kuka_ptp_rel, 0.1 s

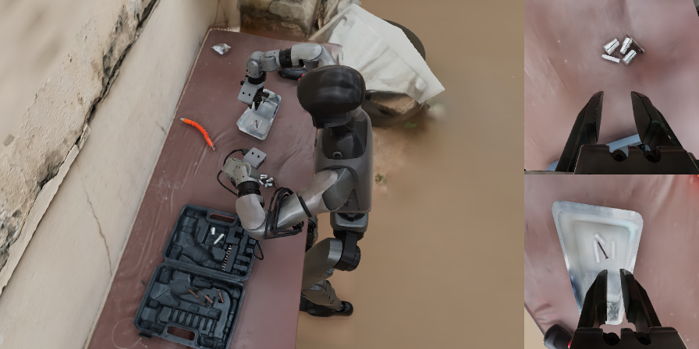R joints -67 -76 67 27 20 5 71, 281 -296 74, 2 17 -99, 98 -22 -1, 14. L joints -76 44 -69 -13 -16 43 -65, 225 9 63, -19 -36 -91, -90 43 2, 33. Camera 73 674 1119, 10 -55 -83, -98 -19 1

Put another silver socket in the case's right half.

R: GRIP(12.8)
L: PTP_REL {A1 -1.33, A2 -2.69, A3 -1.28, A4 3.32, A5 1.08, A6 -3.79, A7 -1.77}
L: GRIP(34.0)
